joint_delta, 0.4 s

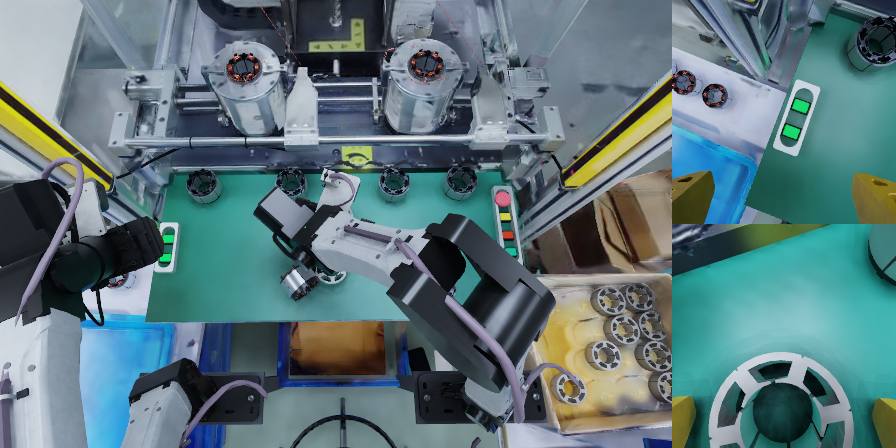R joints 50 113 63 -26 34 65, 314 3 228, 56 -19 -81, -34 -94 -1, 91. L joints 24 55 48 -54 2 3, 219 322 375, 46 17 -87, 35 -94 0, 73. Camera 45 -3 944, 34 1 -94, -1 -100 -1

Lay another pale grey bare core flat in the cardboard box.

R500500500500500500438 L500500500500500500511
